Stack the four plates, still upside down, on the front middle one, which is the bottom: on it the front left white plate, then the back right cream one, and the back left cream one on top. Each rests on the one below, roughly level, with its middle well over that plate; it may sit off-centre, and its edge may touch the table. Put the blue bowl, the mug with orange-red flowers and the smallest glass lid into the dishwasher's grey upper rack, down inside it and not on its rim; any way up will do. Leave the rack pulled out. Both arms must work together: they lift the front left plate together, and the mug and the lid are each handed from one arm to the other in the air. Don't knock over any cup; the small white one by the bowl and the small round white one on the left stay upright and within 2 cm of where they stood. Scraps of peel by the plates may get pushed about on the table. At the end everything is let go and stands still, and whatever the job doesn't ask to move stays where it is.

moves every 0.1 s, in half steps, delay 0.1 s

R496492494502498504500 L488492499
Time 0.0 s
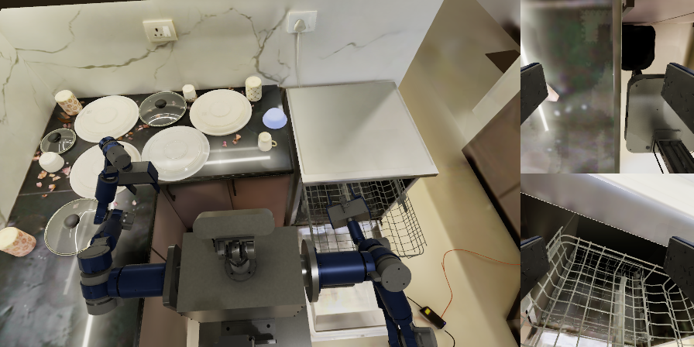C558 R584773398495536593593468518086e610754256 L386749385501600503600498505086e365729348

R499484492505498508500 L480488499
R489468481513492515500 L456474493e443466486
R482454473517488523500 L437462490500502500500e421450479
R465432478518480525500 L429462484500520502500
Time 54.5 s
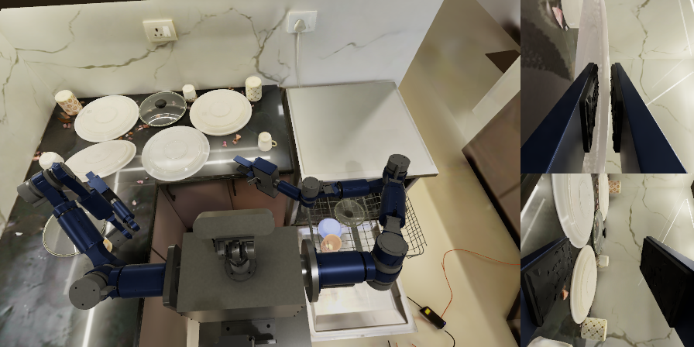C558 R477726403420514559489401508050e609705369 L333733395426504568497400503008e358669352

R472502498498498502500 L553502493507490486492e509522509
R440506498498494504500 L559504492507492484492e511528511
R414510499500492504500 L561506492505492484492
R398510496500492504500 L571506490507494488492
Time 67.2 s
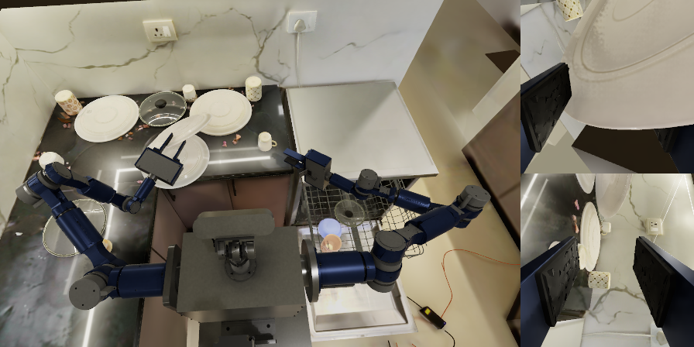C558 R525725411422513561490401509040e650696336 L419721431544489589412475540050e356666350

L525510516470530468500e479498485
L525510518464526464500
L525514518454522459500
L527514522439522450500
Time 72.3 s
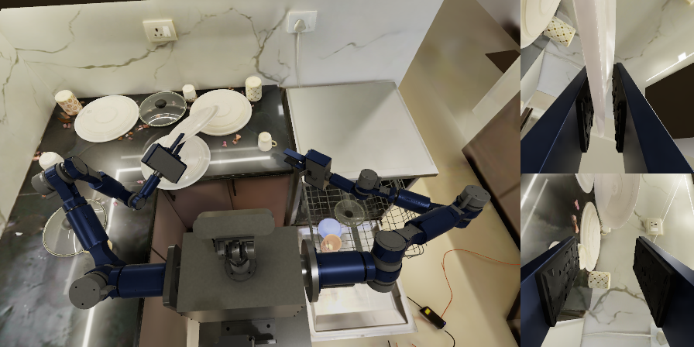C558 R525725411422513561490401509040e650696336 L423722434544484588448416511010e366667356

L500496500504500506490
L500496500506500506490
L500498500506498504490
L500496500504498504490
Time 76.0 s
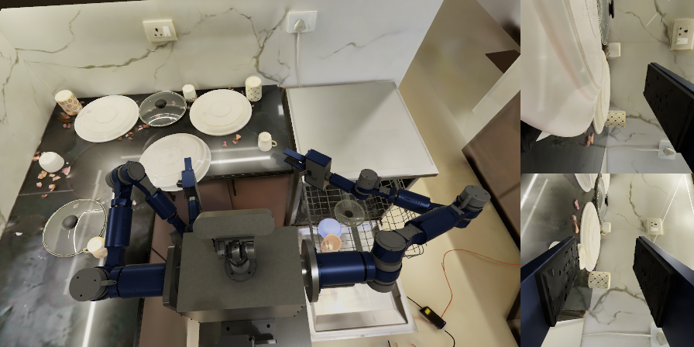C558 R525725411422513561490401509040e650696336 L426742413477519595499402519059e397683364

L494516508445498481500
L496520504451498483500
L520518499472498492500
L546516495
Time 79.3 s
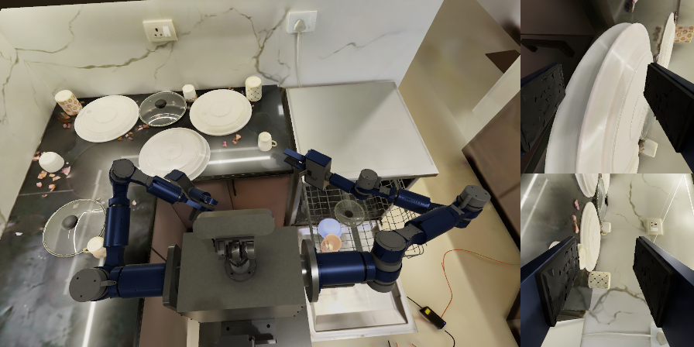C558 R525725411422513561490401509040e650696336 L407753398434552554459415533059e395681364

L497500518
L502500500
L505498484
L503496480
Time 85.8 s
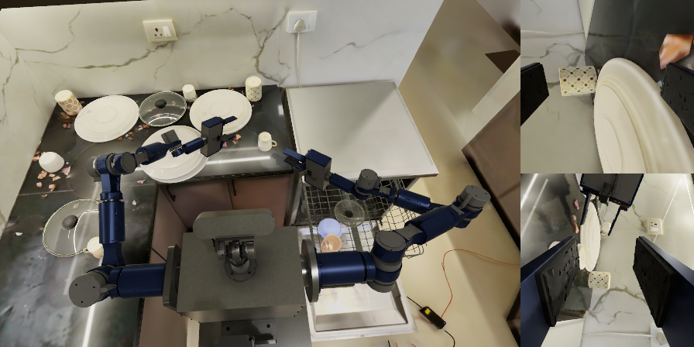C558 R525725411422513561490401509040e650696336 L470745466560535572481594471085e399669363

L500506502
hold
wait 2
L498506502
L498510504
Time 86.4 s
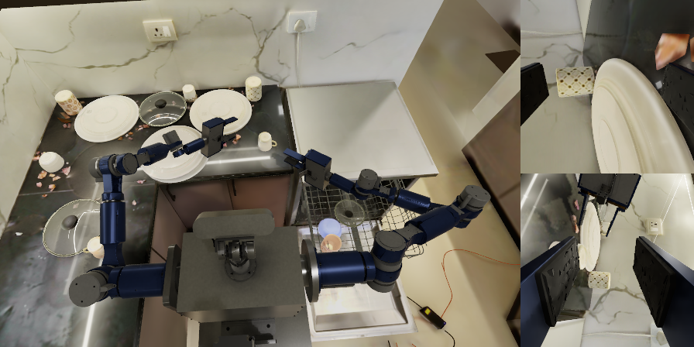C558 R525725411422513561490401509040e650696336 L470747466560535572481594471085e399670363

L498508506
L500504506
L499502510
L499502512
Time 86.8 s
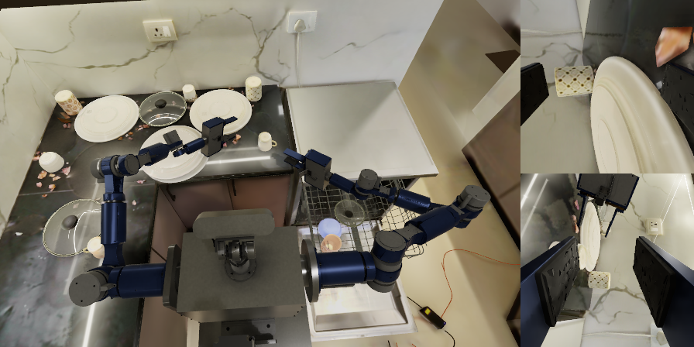C558 R525725411422513561490401509040e650696336 L470747468560534572481594471085e400672364

L501502512
L501502512
L501502512
L501502514
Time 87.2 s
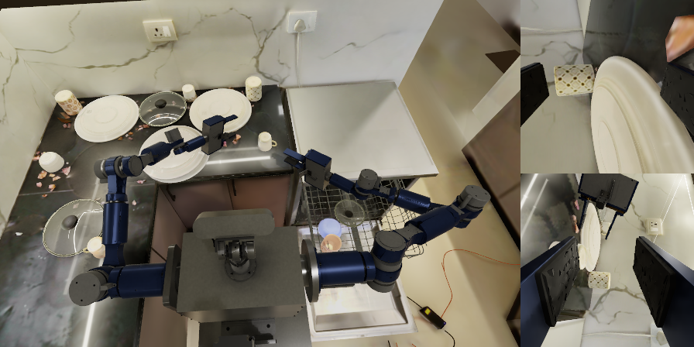C558 R525725411422513561490401509040e650696336 L470747471560534572482594471085e402674364

L497500512
L493500510
L500500500500500500500
L500500500500500500500
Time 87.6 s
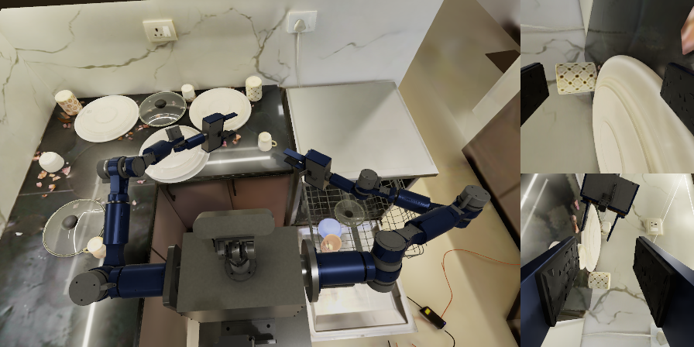C558 R525725411422513561490401509040e650696336 L470746472561534572481594471085e403675364

L494504508
L498504504
L498502502
hold
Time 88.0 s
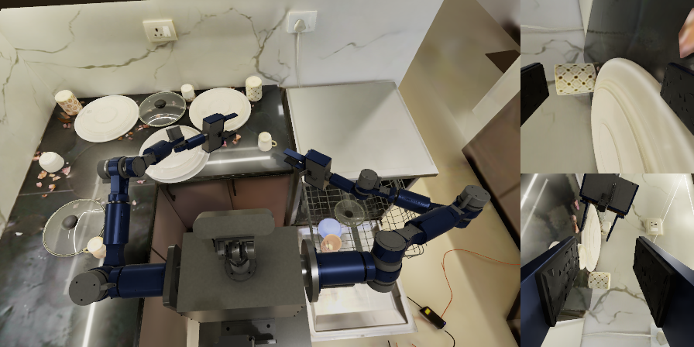C558 R525725411422513561490401509040e650696336 L470747472561534572483594470085e403675364

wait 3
L496498502502500502500
L492496505504500504500
L494492504504502506500
L498492500505504508500
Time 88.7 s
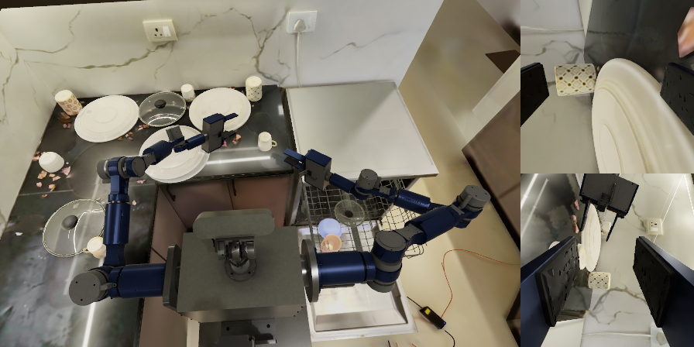C558 R525725411422513561490401509040e650696336 L470747472561534571481594471085e403675364

L506492494519510523500
L511490489530516536500
L519486483537522542500
L523490479543526551500
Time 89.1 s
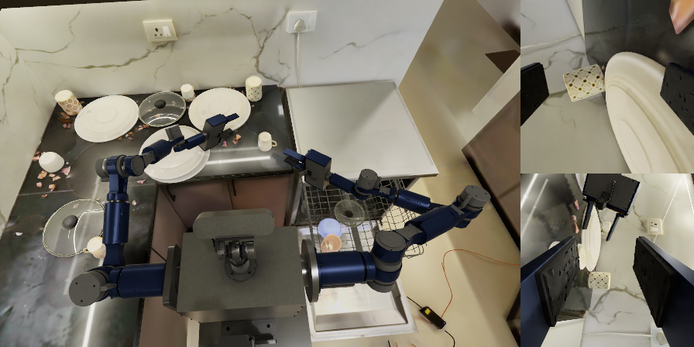C558 R525725411422513561490401509040e650696336 L470745471559535572457590491085e404672364

L519490479547526553500
L517486481549526553500
L515486487549524551500
L515486491551522553500e524488494
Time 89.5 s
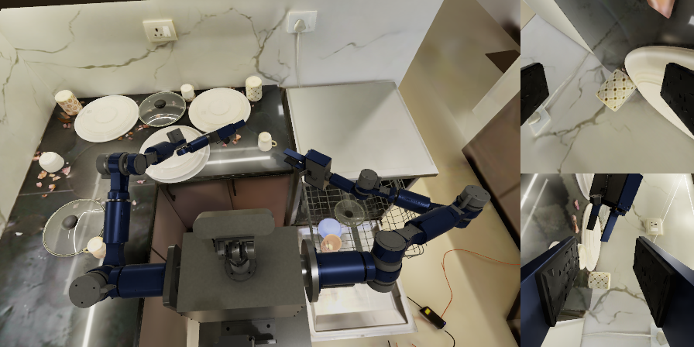C558 R525725411422513561490401509040e650696336 L474743467559533573427560532085e408668362

L504488496549520553500e527488492
L498488500545520551500
L494492504543518547500
L492494505539518543500
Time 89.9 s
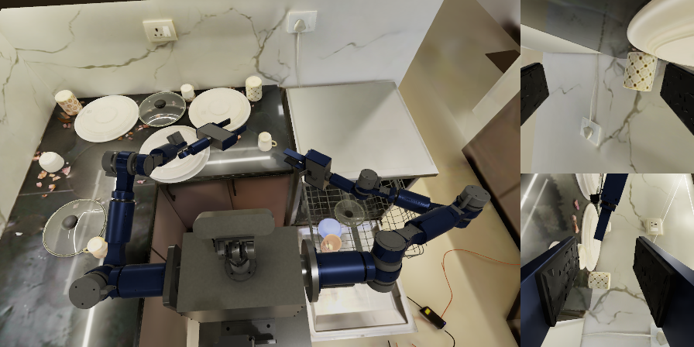C558 R525725411422513561490401509040e650696336 L474741467558530576419509558085e415665361

L496496502521510523500
hold
hold
hold
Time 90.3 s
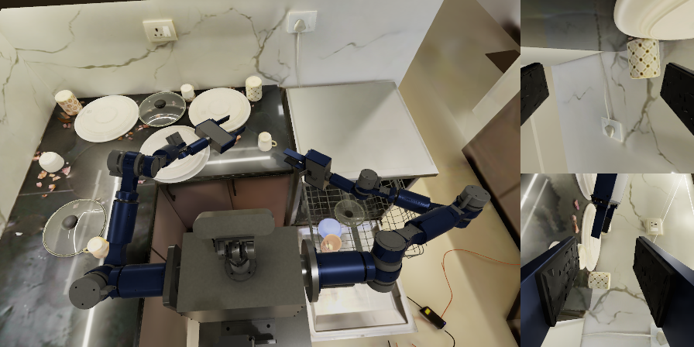C558 R525725411422513561490401509040e650696336 L473741467558529576423488563085e418666360

hold
L500498498496498494500
L500496496491496489500
L498492494481492481500
L499488492476490472500
L497486490470486468500
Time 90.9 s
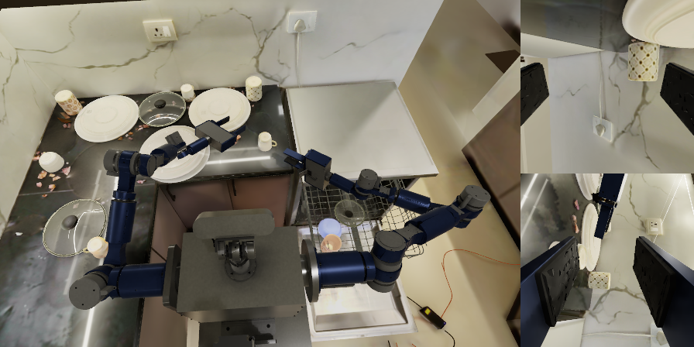C558 R525725411422513561490401509040e650696336 L473739466559529576420505560085e415664360

L495484490466484464500
L495482490466486462500
L495484488464486462500e444486500
L497486488464484464500
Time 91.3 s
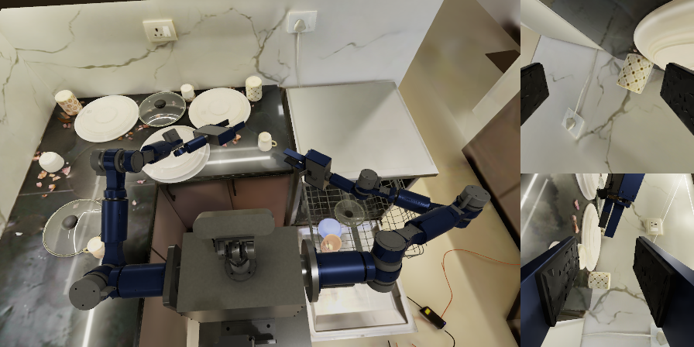C558 R525725411422513561490401509040e650696336 L472736463559532574421542545085e407660359

L495486490466484464500
L492498494468484462500
L490512499468482462500
L490522501466482462500
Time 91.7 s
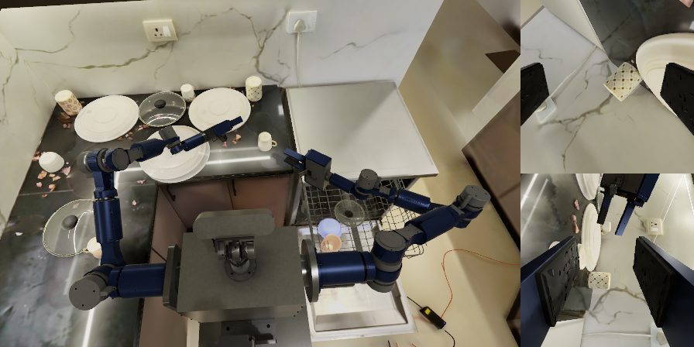C558 R525725411422513561490401509040e650696336 L471734462560534573434572520085e398659360

L490524501466482462500e457536509
L488526503468480462500e457538509
L488526503468480462500
L490524501470484464500
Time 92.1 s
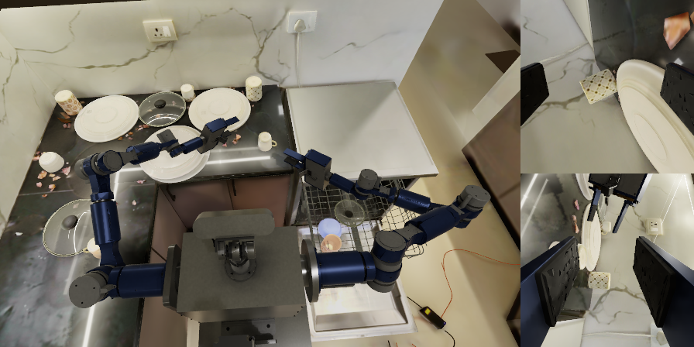C558 R525725411422513561490401509040e650696336 L469740462560535572458590491085e390666361

L490520501474486468500
L492516501483490481500
L496508502491494489500
L500504500494496494500
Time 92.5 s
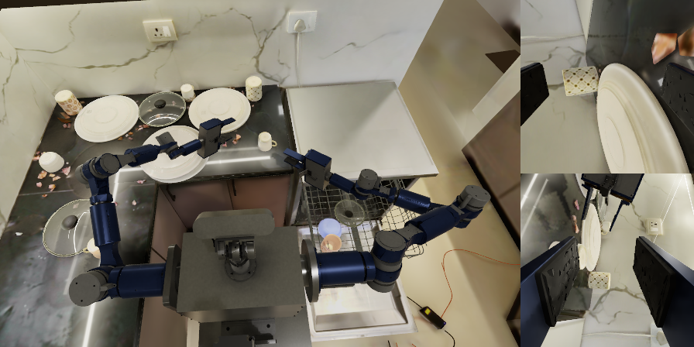C558 R525725411422513561490401509040e650696336 L467743462560535572478594473085e386671362

hold
hold
hold
Le524484500
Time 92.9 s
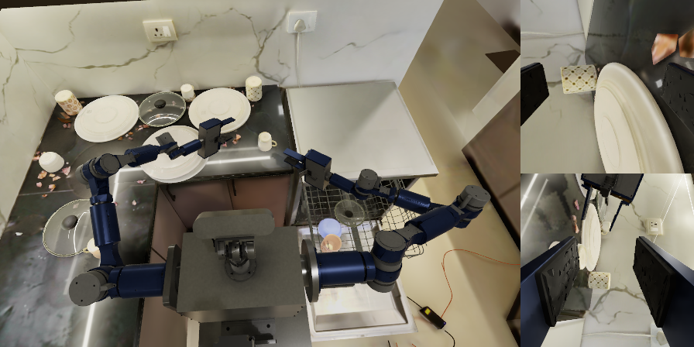C558 R525725411422513561490401509040e650696336 L467744463560535572480594471085e387671362

Le550468499
Le560466498
hold
L498496502
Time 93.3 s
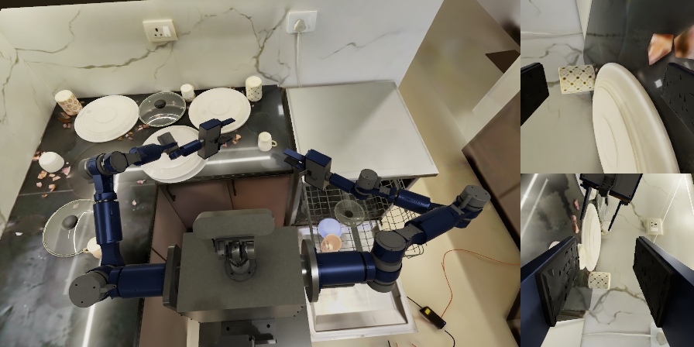C558 R525725411422513561490401509040e650696336 L467744462560535572480593471085e393667362

L496496502
hold
hold
hold
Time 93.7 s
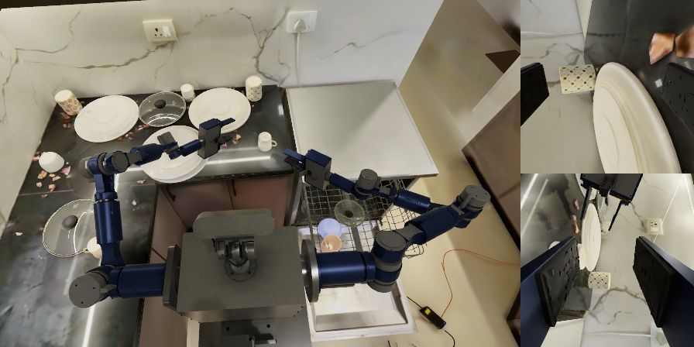C558 R525725411422513561490401509040e650696336 L467744463559535572479594471085e394666362

hold
hold
hold
hold
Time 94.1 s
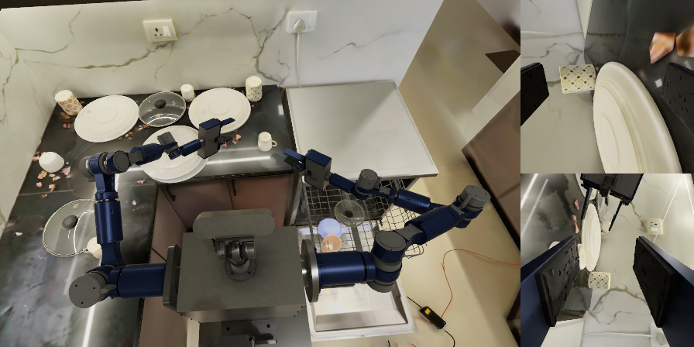C558 R525725411422513561490401509040e650696336 L467744463559535572480594471085e395666362

hold
L501502510
L505504520
L506506528
L506512530
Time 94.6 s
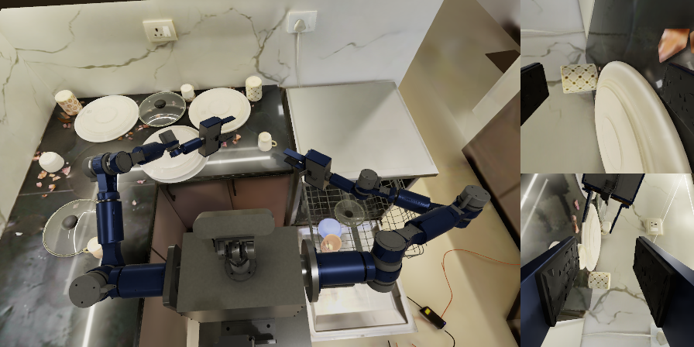C558 R525725411422513561490401509040e650696336 L468744466560535572481594471085e397668363

L503512516
L500510506
L500506502
hold
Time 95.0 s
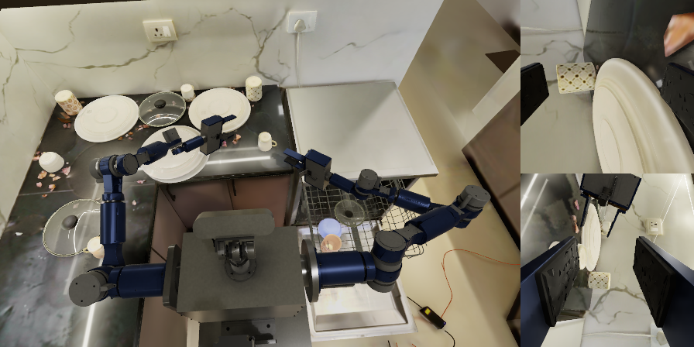C558 R525725411422513561490401509040e650696336 L468746469560535572480594471085e399671364

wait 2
L498504502
L498508502
L498508502
L500506502
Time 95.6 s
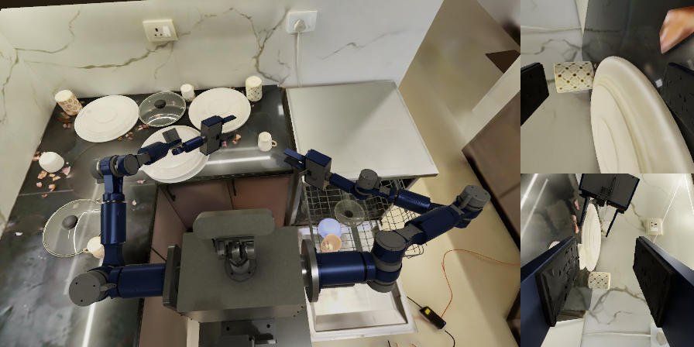C558 R525725411422513561490401509040e650696336 L468747469559535572480594471085e399672364

hold
hold
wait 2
L498502504
L498502508
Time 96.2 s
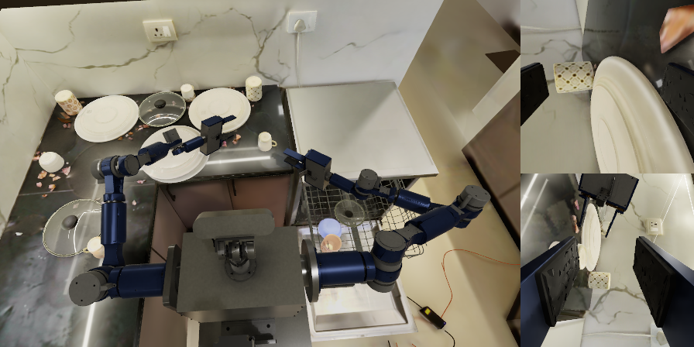C558 R525725411422513561490401509040e650696336 L468747470560535572480594471085e399673364

L499502508
L499500508
L498500506
L498500506
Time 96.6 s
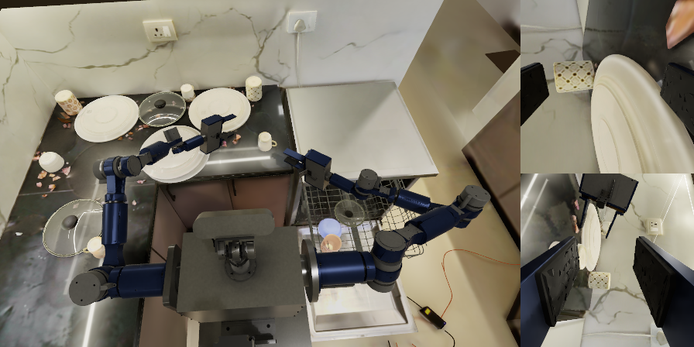C558 R525725411422513561490401509040e650696336 L468747471560535572481594471085e400674364

L496500506
L494500506
L492498507
L492494507
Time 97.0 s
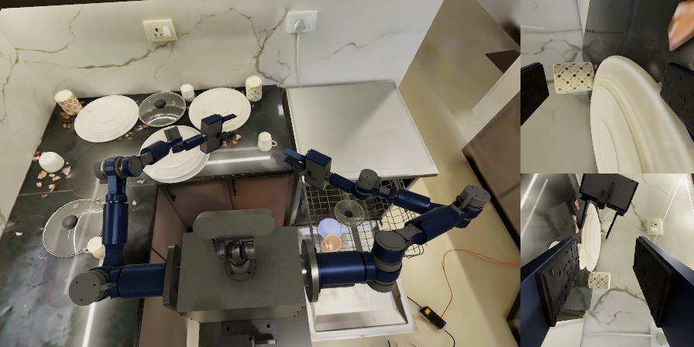C558 R525725411422513561490401509040e650696336 L468747471561535571482594470085e401674364

L496492504506502506500
L498492502507504508500
L502492494519510523500
L509488489532516538500
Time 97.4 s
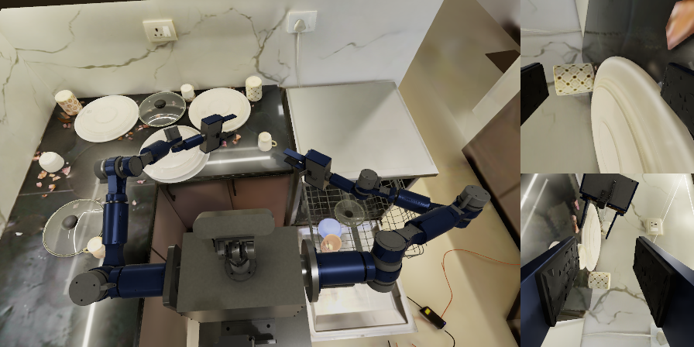C558 R525725411422513561490401509040e650696336 L468747471561535571476594474086e401674364

L515486487541522549500
L517490485547526555500
L515488485551526557500
L513486485553528557500
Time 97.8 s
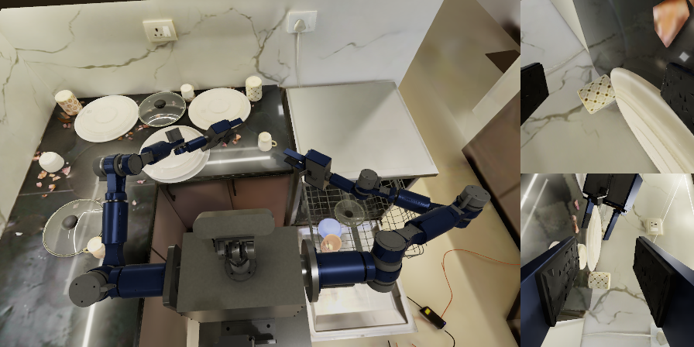C558 R525725411422513561490401509040e650696336 L473745467561535571442581510086e404670363

L509486491553524557500
L504488496555522558500
L498488502551520557500
L492488505549518555500
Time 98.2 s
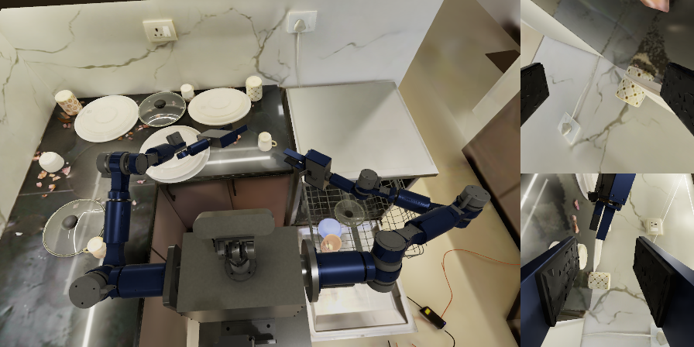C558 R525725411422513561490401509040e650696336 L475743464561532573422537550085e410666361

L486490507545516549500
L486496505541518545500
L494498504522510525500
L498498502504502504500
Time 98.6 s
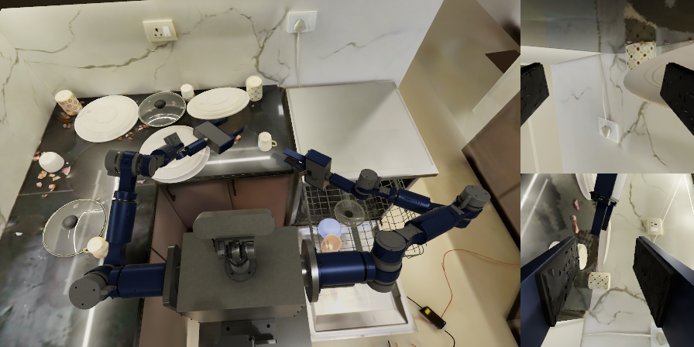C558 R525725411422513561490401509040e650696336 L471741466558529576423491563085e417665360

hold
hold
hold
hold
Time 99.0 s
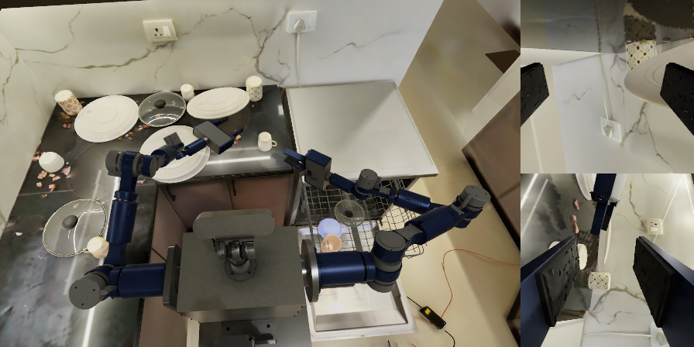C558 R525725411422513561490401509040e650696336 L471741466559529576423490563085e417665360

L501492514497488490500
L502486526491476477500
L506478532485464455500
L508470537478454438500
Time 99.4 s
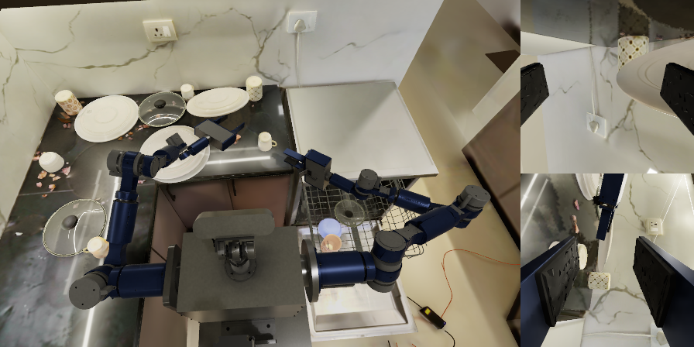C558 R525725411422513561490401509040e650696336 L471738470552524582415503553085e419666360

L500466538477452424500
L496460538479450415500
L488464533480454411500
L484468529482460407500
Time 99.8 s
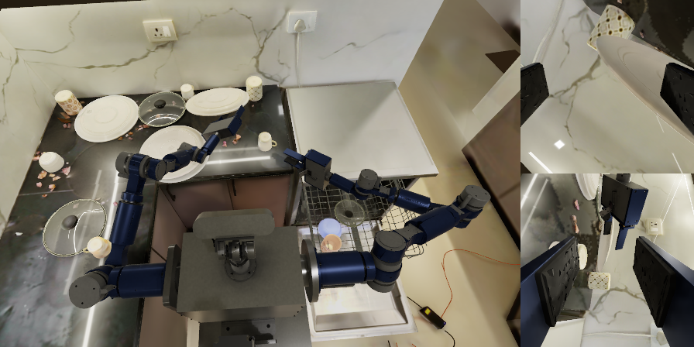C558 R525725411422513561490401509040e650696336 L471730479531515594422561516085e422669360

L476472525488466407500
L471476520492470407500
L471486514493478425500
L475494508494486443500
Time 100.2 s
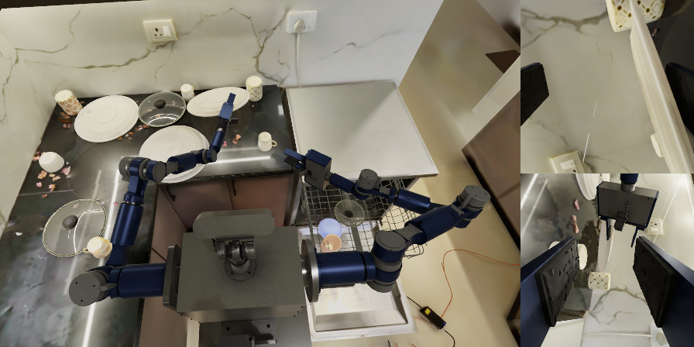C558 R525725411422513561490401509040e650696336 L466724483515508599479598496085e419674361

L488494503498494472500
L496500500
hold
hold
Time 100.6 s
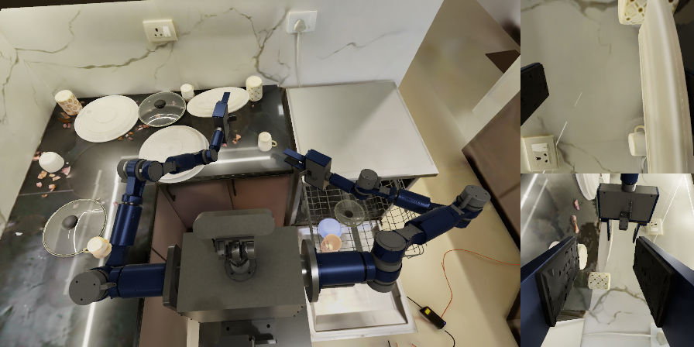C558 R525725411422513561490401509040e650696336 L464724484512507599497600493085e416677362

hold
L500510500500500500460
L500522500500500500460
L500526498500500500460
L500524498500500500460
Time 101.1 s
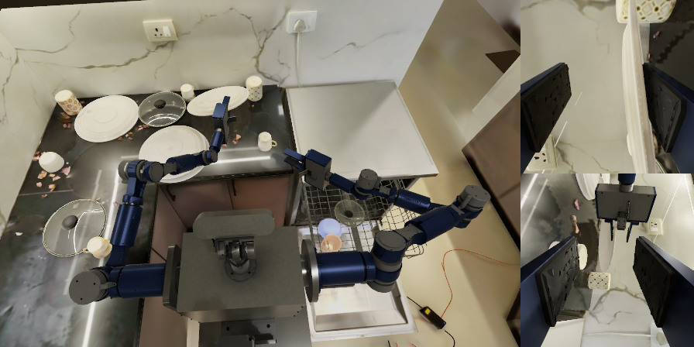C558 R525725411422513561490401509040e650696336 L464726484512507599497600493041e416678363

L500522498500500500467
L500520498500500500482
L500520498500500502493
L500518498500500500494
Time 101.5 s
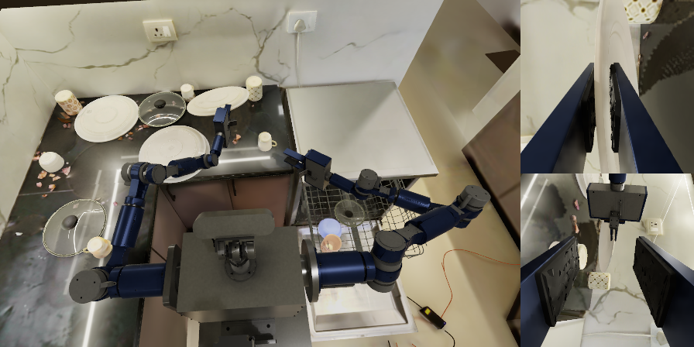C558 R525725411422513561490401509040e650696336 L464731484512507599498600493007e417682363

L500514498500500500494
L500506500
L499500488
L498494474504500500494
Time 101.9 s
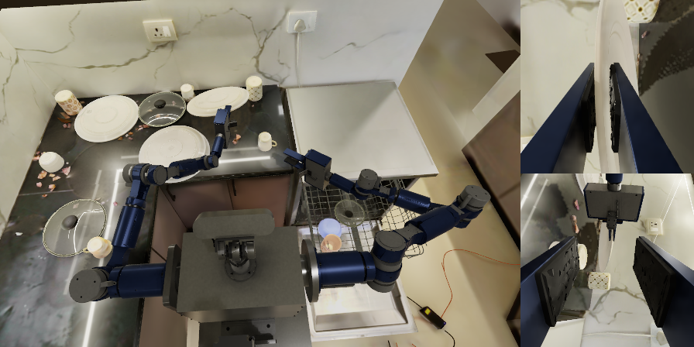C558 R525725411422513561490401509040e650696336 L464732483512506599496600494007e417683363

L493486453510500501494
L490482433512500503494
L476480428510498505494
L462480428508496504494
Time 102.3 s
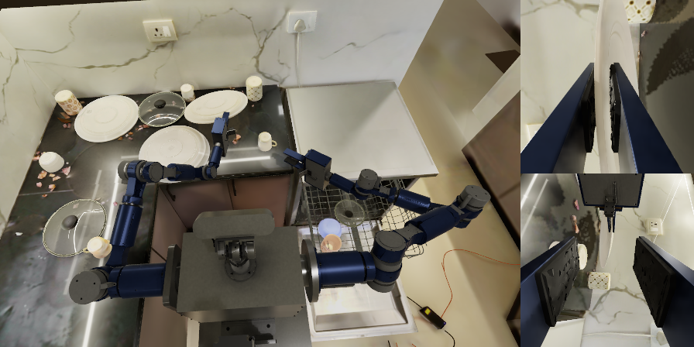C558 R525725411422513561490401509040e650696336 L461732471511501599496600499007e415678363

L449484425508494502494
L439488422506494500494
L431490418504492500494
L429488413506490502494
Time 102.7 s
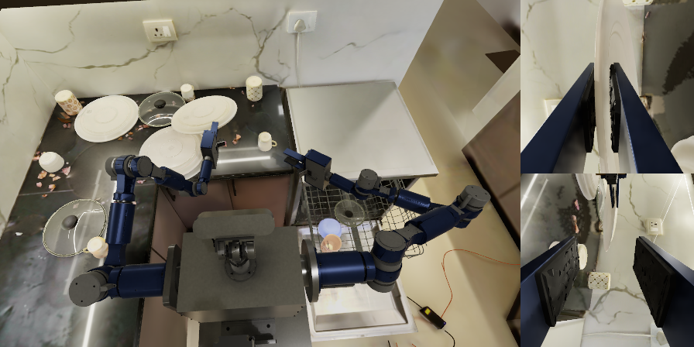C558 R525725411422513561490401509040e650696336 L450729454507497600496600503007e409671363

L430494407506488502494
L428500403504484502494
L434512406502478502494
L442520408502476502494
